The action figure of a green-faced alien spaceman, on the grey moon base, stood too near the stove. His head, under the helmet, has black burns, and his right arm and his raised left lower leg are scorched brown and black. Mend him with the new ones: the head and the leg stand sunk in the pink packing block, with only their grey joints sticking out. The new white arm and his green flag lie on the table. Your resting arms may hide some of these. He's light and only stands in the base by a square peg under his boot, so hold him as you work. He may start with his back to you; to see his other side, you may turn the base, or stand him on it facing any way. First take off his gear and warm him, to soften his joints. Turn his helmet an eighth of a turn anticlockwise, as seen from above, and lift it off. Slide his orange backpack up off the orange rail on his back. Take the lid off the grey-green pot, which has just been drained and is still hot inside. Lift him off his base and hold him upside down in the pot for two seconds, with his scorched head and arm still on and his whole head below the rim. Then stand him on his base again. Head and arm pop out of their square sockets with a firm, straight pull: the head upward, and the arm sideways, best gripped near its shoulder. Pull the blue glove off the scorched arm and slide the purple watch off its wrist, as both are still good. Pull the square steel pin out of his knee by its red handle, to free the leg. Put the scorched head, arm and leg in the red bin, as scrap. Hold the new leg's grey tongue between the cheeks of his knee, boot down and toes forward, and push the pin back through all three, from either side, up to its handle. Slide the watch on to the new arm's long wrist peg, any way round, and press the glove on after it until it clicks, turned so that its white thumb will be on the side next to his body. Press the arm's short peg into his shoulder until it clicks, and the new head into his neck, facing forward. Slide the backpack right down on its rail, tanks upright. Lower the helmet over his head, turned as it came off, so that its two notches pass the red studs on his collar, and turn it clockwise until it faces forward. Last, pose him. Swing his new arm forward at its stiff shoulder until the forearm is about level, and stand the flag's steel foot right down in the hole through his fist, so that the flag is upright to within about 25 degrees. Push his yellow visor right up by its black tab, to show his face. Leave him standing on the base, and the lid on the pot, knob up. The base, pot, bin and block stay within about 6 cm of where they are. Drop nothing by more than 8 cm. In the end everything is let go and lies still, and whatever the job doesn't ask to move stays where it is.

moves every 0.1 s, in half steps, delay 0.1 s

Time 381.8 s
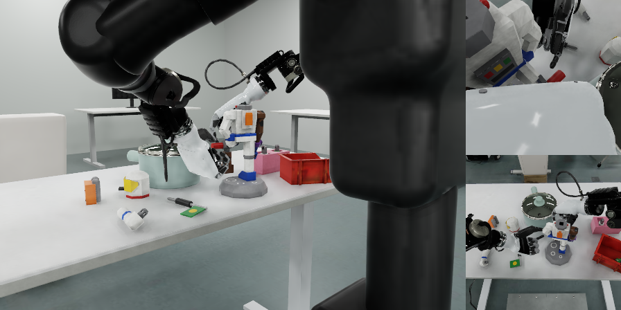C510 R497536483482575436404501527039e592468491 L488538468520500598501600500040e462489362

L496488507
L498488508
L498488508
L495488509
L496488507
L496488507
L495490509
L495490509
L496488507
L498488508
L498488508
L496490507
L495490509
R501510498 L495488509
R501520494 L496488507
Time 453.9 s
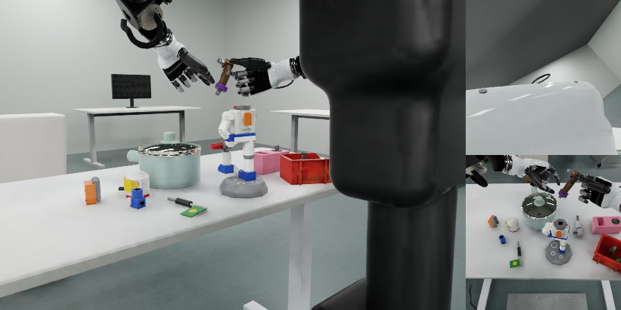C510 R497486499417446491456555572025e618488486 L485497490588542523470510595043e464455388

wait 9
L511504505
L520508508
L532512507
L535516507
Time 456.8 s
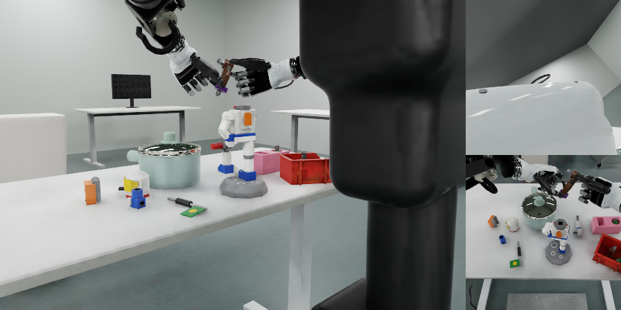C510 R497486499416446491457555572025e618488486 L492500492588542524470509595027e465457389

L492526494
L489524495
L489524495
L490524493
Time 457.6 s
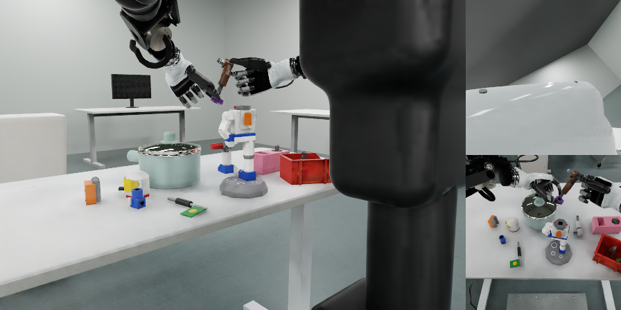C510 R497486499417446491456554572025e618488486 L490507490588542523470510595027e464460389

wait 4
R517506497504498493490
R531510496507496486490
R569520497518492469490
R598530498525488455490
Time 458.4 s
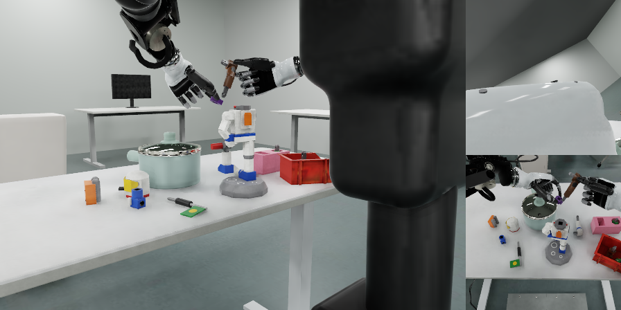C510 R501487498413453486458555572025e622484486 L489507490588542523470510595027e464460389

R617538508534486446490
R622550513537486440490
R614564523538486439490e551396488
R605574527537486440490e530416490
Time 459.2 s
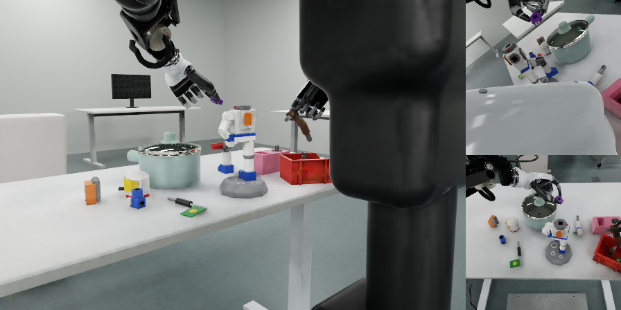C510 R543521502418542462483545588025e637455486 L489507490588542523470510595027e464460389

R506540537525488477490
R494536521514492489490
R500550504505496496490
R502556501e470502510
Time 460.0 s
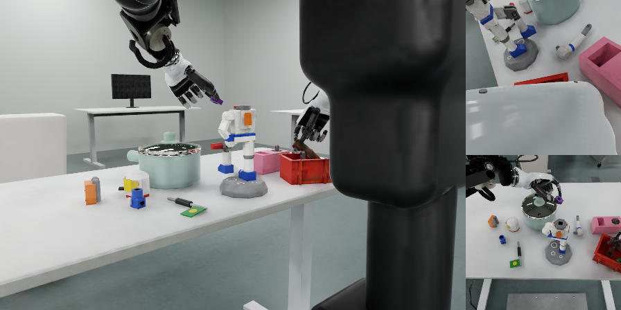C510 R547541508429561464484535592025e624451491 L489507490588542523470510595027e464460389

hold
hold
R505504503505502507490
R509508505511504514490
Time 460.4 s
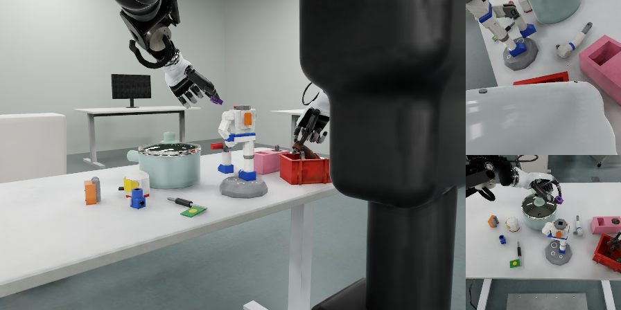C510 R547541508428560465483534592025e624452491 L489507490588542523470510595027e464460389

R518514500513504518490
R519514498516504522490
R521516498517506524490
R521518498517506524490
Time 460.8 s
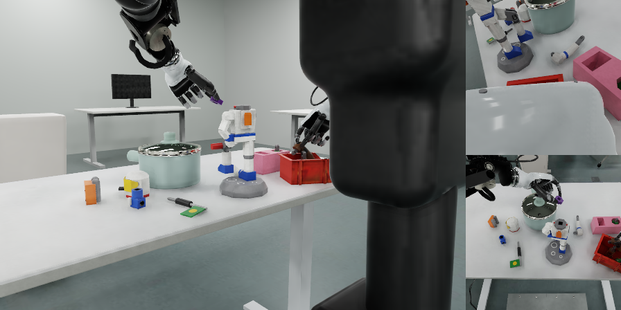C510 R548542509419552473481520596025e628455490 L489507490588542523470510595027e464460389

R522518496512506520490
R520516497510504516490
R513512496505502507490
R525524495e519520489
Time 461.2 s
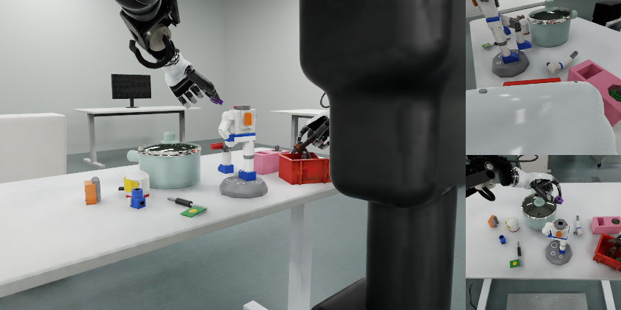C510 R549543509411541480481507598025e633461489 L489507490588542523470510595027e464460389

R512510499
R507506499
R507506499
R506504501
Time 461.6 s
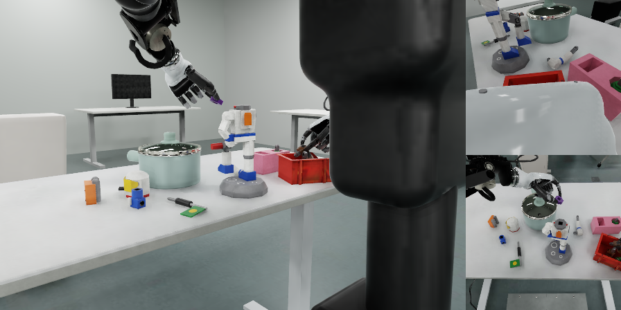C510 R551544508411541480482507598025e635464487 L489507490588542523470510595027e464460389

R506504501
R506504501
R504504500
R504504500
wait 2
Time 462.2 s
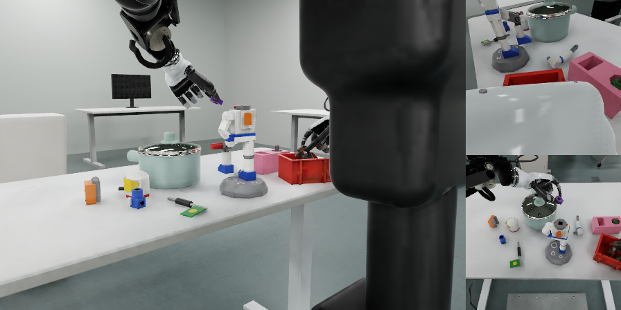C510 R551545508411542480482508598025e635464487 L489507490588542523470510595027e464460389

hold
R502500501500500500516
R502500501500500500516
R500500500500500500513
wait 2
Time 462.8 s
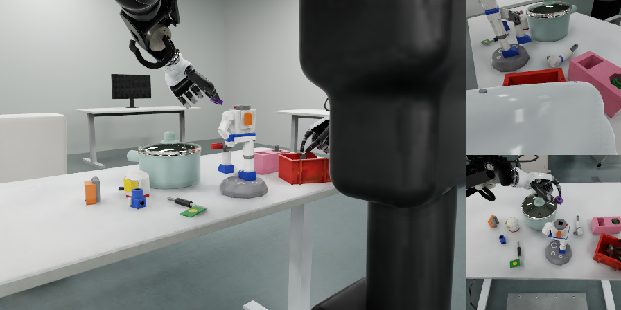C510 R551545509411542480482508598031e635464487 L489507490588542523470510595027e464460389

hold
hold
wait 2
R494494499491498487500
R486488497481496472500
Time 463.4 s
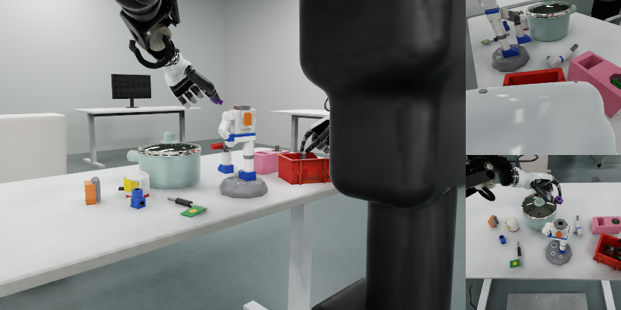C510 R552546508414546479483513598031e634462488 L489507490588542523470510595027e464460389

R472470502476492468500e476470512
R469468504472490463500e458470517
R479462505482494473500
R476444508495496488500
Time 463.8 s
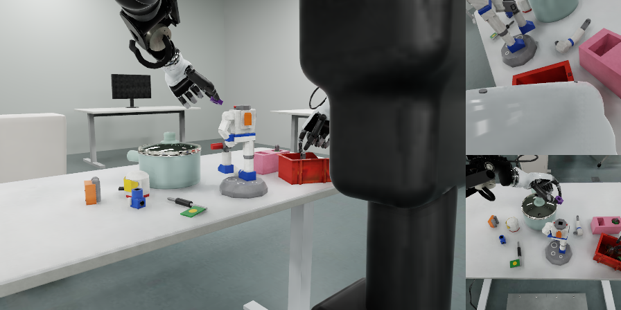C510 R549541507428560465484534593031e629456490 L489507490588542523470510595027e464460389

R487442503
R494440504
R488462505505494503500e495462497
R478478509511488505500
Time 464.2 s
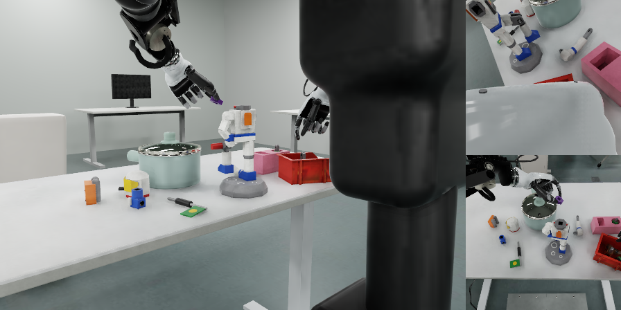C510 R548534507430562463484537592031e627452490 L489507490588542523470510595027e464460389

R452502507521468506508
R436526506529454506508
R423546497531444505509
R416552497536440505507e422526516
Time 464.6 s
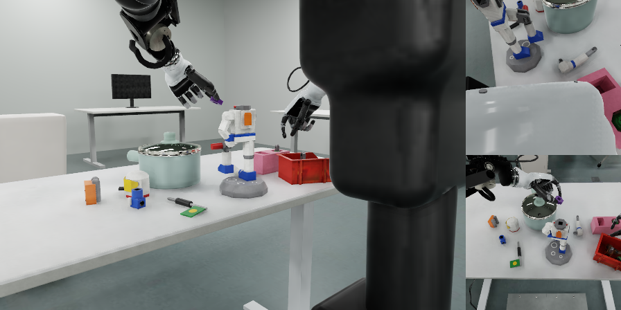C510 R538535510438566458460519590037e621452492 L489507490588542523470510595027e464460389

R412552496536438505508e415530513
R402542499537434507506
R411546499535438507500
R420552497533442506500
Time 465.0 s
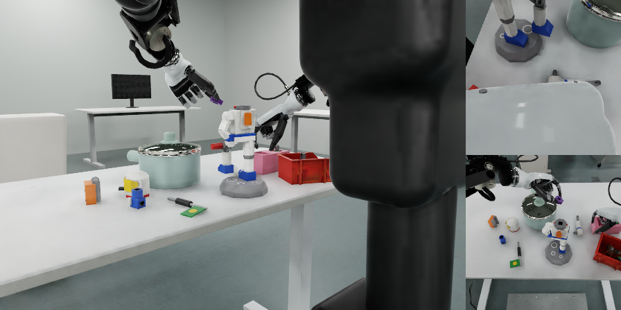C510 R521545511455576453424495564042e606459494 L489507490588542523470510595027e464460389

R438538493525458504500
R458528494515472501500
R478512495506486501500
R492504498
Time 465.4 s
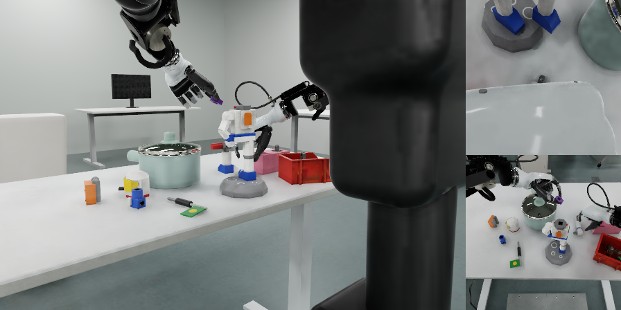C510 R510551511466583455410484540042e596466492 L489507490588542523470510595027e464460389

R499502497
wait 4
R504502497510506503500
R508504493519514503500
R512506481527520505500
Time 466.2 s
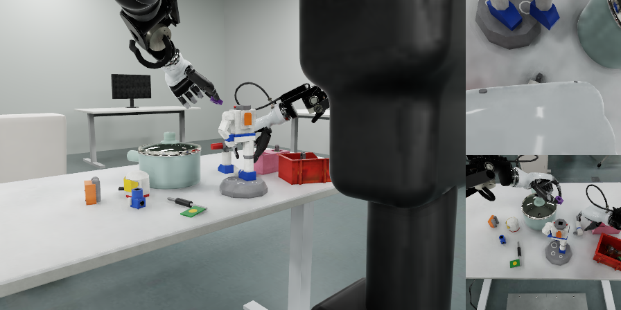C510 R511552511464585461411481542042e595466492 L489507490588542523470510595027e464460389

R514504482536524505500
R508504475527518505500
R504504475521512504500
R503506486511508501500
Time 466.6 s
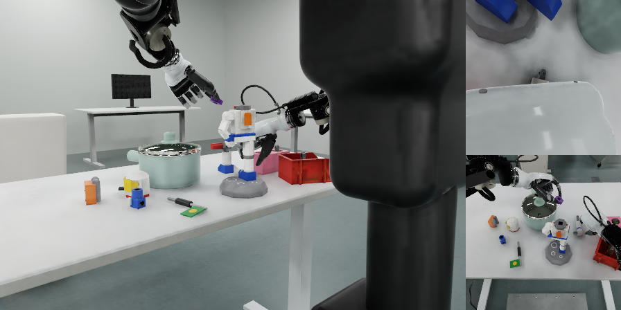C510 R511551508456589485418467547042e593469491 L489507490588542523470510595027e464460389

R542530510505512494500e574584486
R552542513498510490500
R515512501
hold
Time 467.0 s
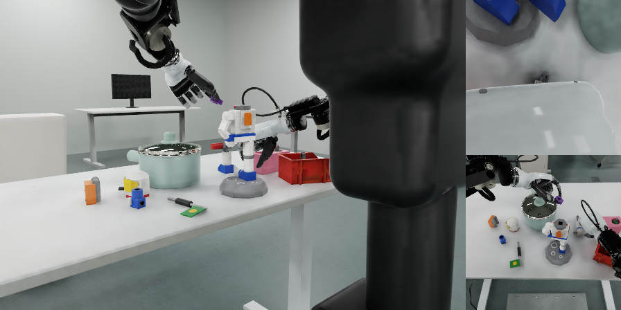C510 R513554508456590490420466550042e603482489 L489507490588542523470510595027e464460389

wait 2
R493510501
R487522500
R484528496
R484530492e494538481
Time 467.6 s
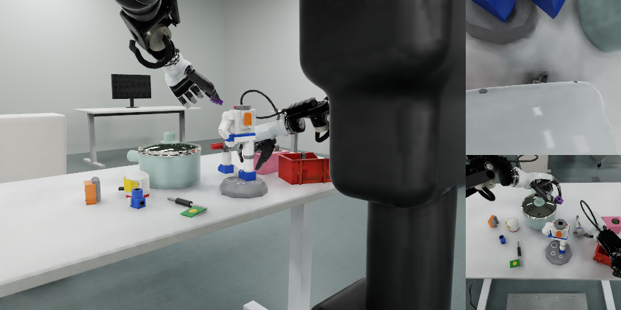C510 R512556508457590491420467550042e602484489 L489507490588542523470510595027e464460389

R488524494e502538483
R500528491
R503518495498500499485
R499506497499500502485
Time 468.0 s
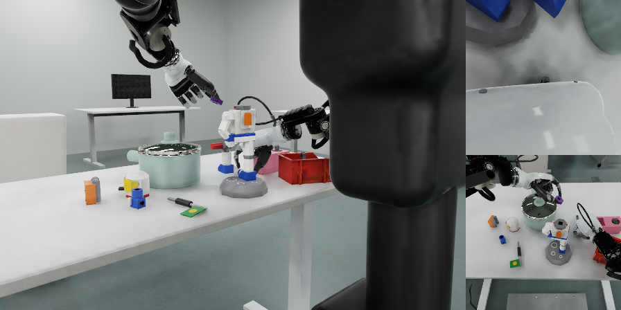C510 R510560508456589490420466550042e601489486 L489507490588542523470510595027e464460389

R498502499500500500492
hold
hold
hold
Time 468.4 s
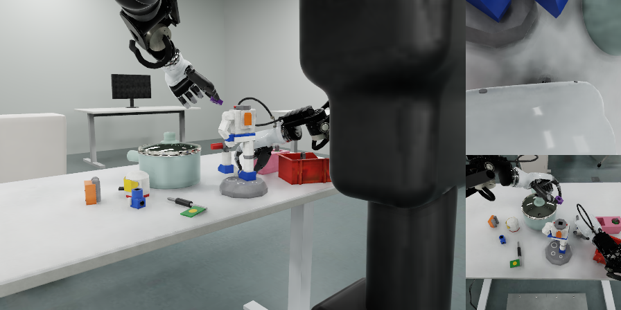C510 R510560507456589490420466550033e601490486 L489507490588542523470510595027e464460389

R500502500
hold
R500504500500500500469
R500504500500500500469e513520488
R501504498500500500479e514520489
R508514493498500499479
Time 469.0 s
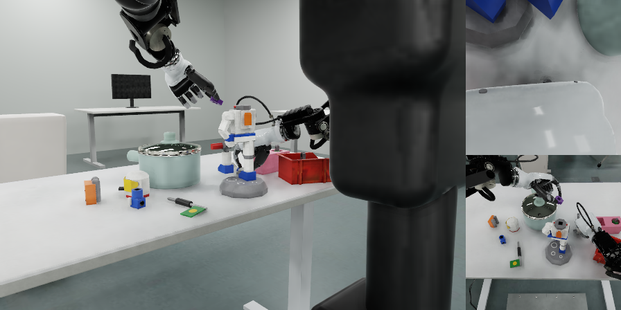C510 R510560508456589491420466550024e602491485 L489507490588542523470510595027e464460389

R504506497498500499479
R503504499
R501492498
R501480498
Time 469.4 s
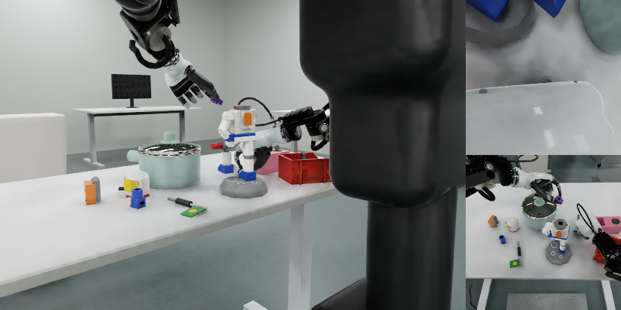C510 R510560507456589490420466550024e603492485 L489507490588542523470510595027e464460389

R502470501
R500464504e520500501
R501476503e517506497
R507502495
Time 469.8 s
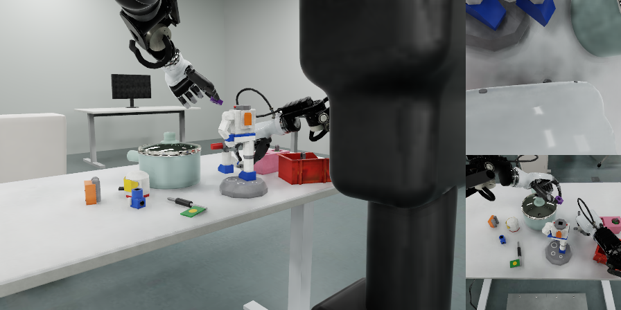C510 R509554508456589490420466550024e605491485 L489507490588542523470510595027e464460389

R505506498
hold
hold
R500486500484504505490
R499472497468508510490
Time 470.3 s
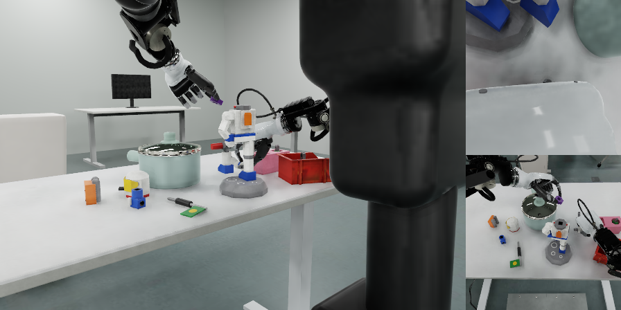C510 R510554507455588485421468553024e607490486 L489507490588542523470510595027e464460389

R501450498450512515490
R502440496436514519490
R504434502434516520490
R505438503432516519490
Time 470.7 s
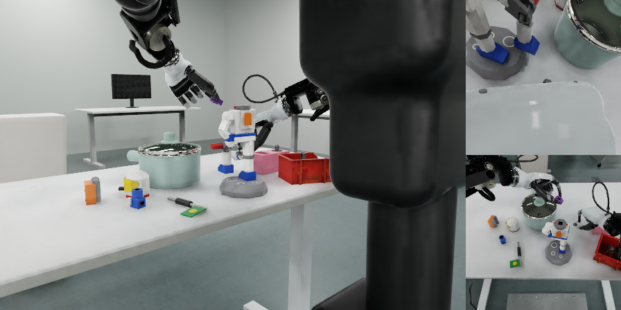C510 R509542505441567455431486571024e612487487 L489507490588542523470510595027e464460389

R506440501432516519490
R506444501432516519490
R504446500430516518490
R504446500430518518490
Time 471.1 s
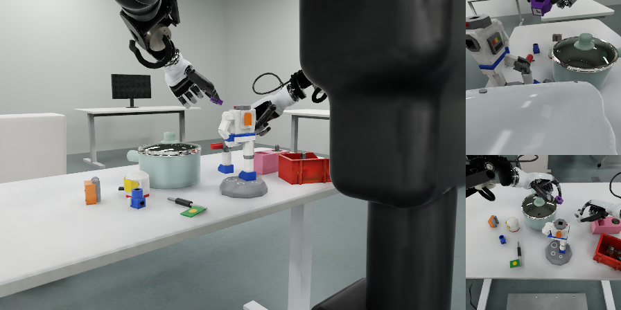C510 R509530504429533438438512578024e616485488 L489507490588542523470510595026e464460389

R503444499430518518490
R504448497430516518490
R504448497430516518490
R502448492428516517490
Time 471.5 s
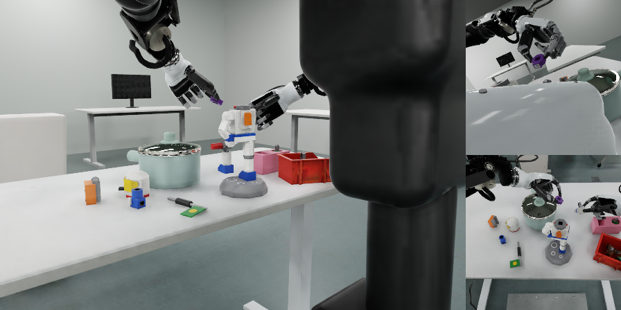C510 R509515503419483444443547568024e618487486 L489507490588542523470510595026e464460389

R502448492428516517490
R500450491430516518490
R500452491430516518490 L495504497502500501490
R500450487429514520490 L489506495504498505490
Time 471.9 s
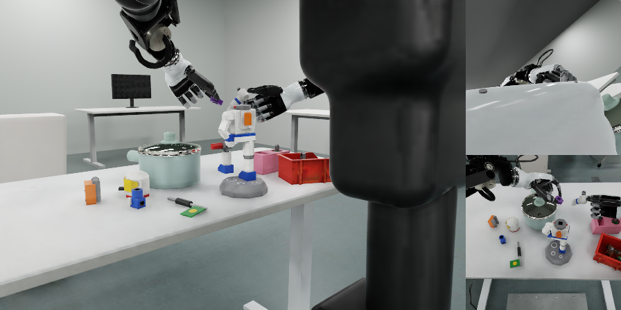C510 R508502502419448473442568544024e620491484 L489507490588542523470509595026e464461388

R499456488435512516490e521502495 L480520499519492512490
R499462488442512513490e521494498 L478530504530490520490
R502468501469510509490 L501534516525490517490
R502488496487504504490 L523526530520492513490
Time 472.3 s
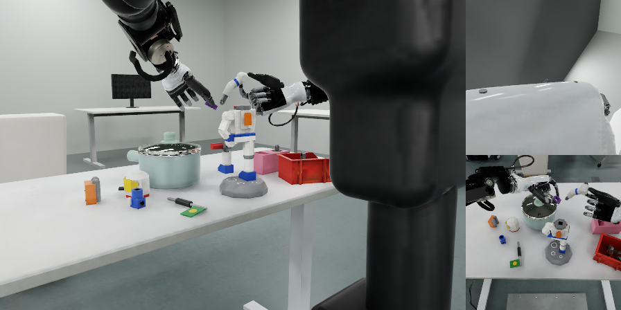C510 R508494500424435501437575522024e623492482 L486511492581547535464492593026e462463385

L531508523511498505490
Re504484509 L524496506
Re503484508 L510490503
R503490504 L505490503
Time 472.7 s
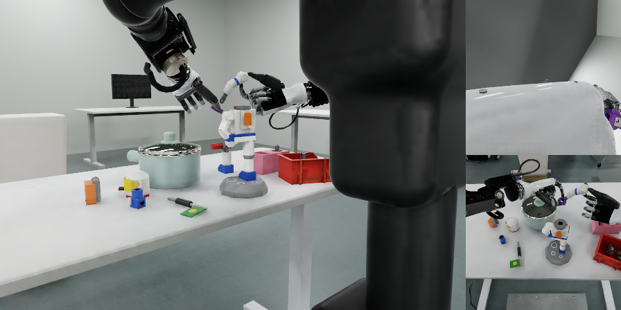C510 R508494500424435505437575519024e624491482 L490512495579547540463484592026e463465386

R500494500
hold
hold
hold
hold
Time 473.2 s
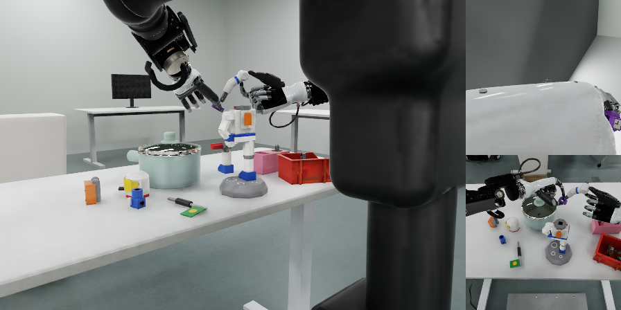C510 R508494500424435505437575519024e624491483 L490512495579547540463484592026e463465386

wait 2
L502496501501502498490
L506492501499506497490
L508490502
L511486505499504497490
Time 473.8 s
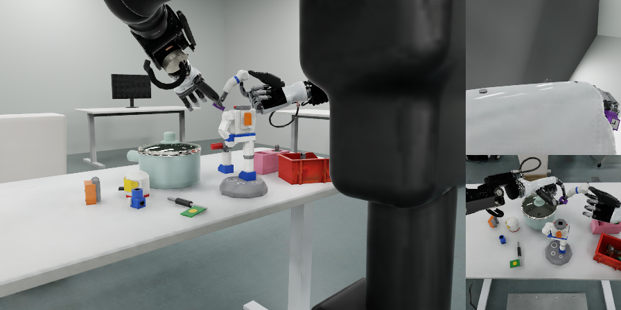C510 R508493500424435505436575519024e624491483 L491510495580547538465485592026e464465387

L510486503
L508486502
L504492500
hold
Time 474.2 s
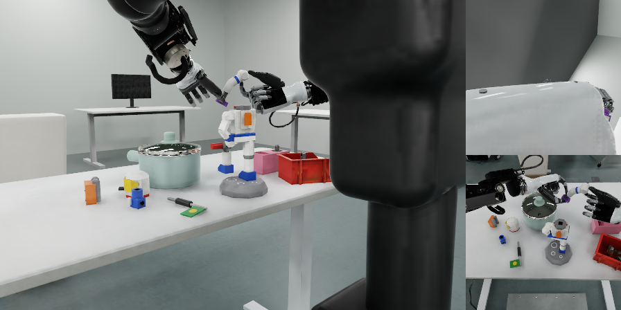C510 R508493500424435505436575519024e624491483 L493508496581546537466485593026e464464387

hold
hold
L503494499
L507488499
L512482499
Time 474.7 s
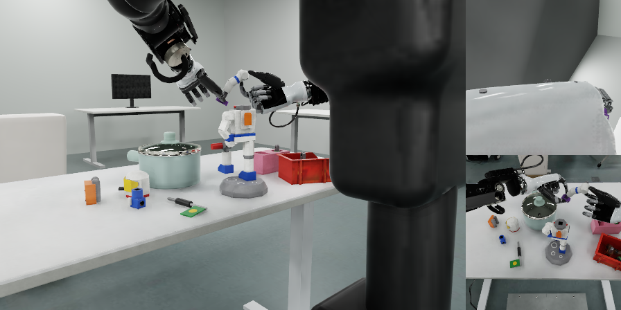C510 R508493500425435504436575519024e624491483 L493507496581546537466486593026e464463387

L512480499
L511480501
L511482501
L504492500
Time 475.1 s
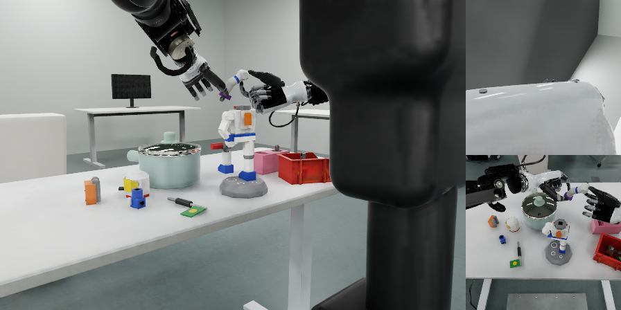C510 R508493500425434504436575519024e624491483 L495503496581546537466486593026e463461387

hold
hold
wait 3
R500500500500500500526
R500500500500500500526
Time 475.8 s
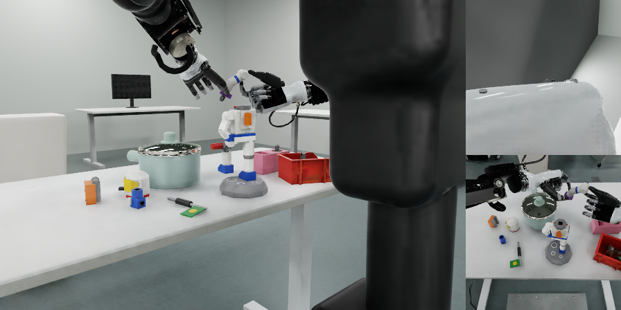C510 R508493500425434504436575519024e624491483 L495503496581546537466486593026e463461387

R500502500500500500517
R500500500500500500505
hold
hold
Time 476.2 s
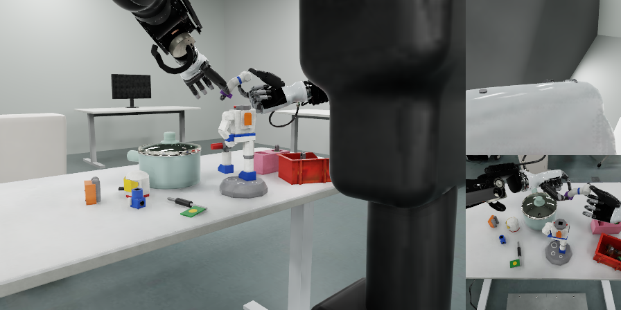C510 R508493500425435505436575519039e624491483 L496503496581546537466486593026e463461387

hold
R501500498
R503502499
R514510498
R523520498
R522520496496506495500e528486498
R516514495489512490500e532482499
R511498488479528480505
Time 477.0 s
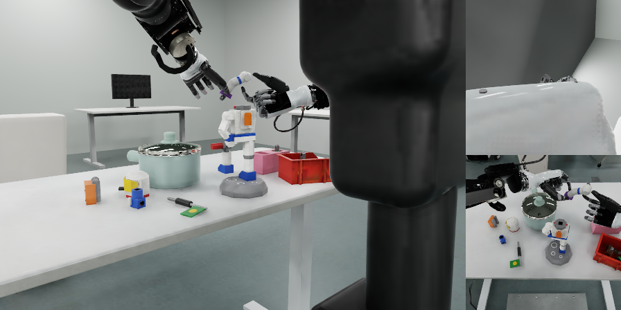C510 R512496500423437510439577519039e629489482 L496503496581546537466486593026e463461387

R507494481467540472505
R507494465463542467505
R506494467463544467500
R501490467469534473500
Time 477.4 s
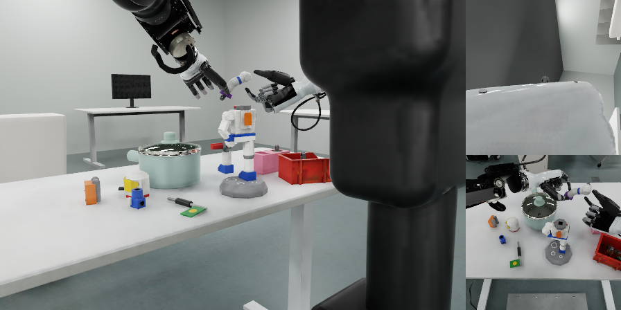C510 R513496498421459546461591514042e632487482 L496503496581546537466486593026e463461387

R495488466477526479500
R501474498495518488500e471422544
R500472504505508496500e485456521
R497480505
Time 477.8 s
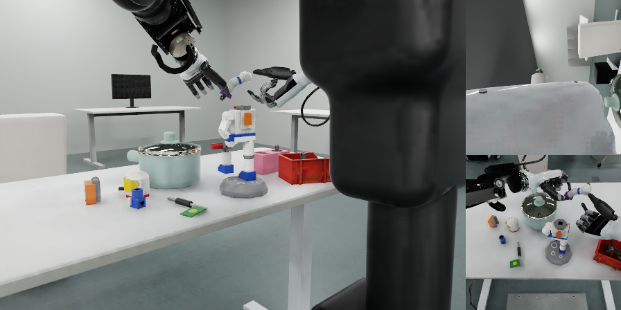C510 R513496493425477563474597505042e627479487 L496503496581546537466486593026e463461387

R499494502
hold
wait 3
R498504508494498512500
R496508516487496525500
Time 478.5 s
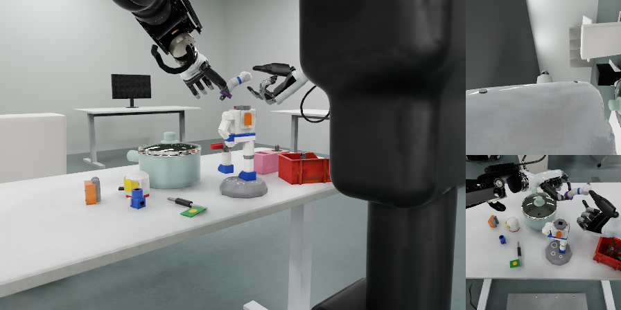C510 R512494494426474562472596506042e627478488 L496503496581546537466486593026e463461387

R494512526490498515500
R487506525494500504500e490480511
R481492520e481472515
R480478521
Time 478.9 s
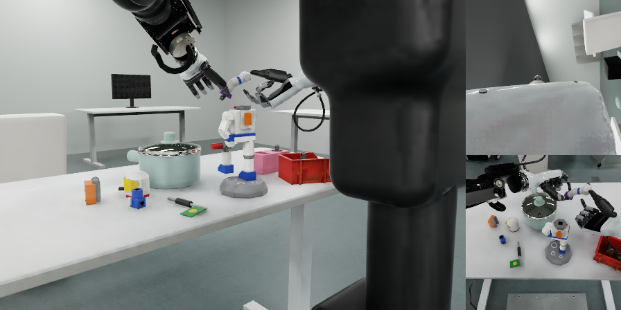C510 R510496497427472562464593499042e628477488 L496503496581546537466486593026e463461387

R489488512502500501460
R495498502500500500460
R499500497500500500475
R499500497500500500476
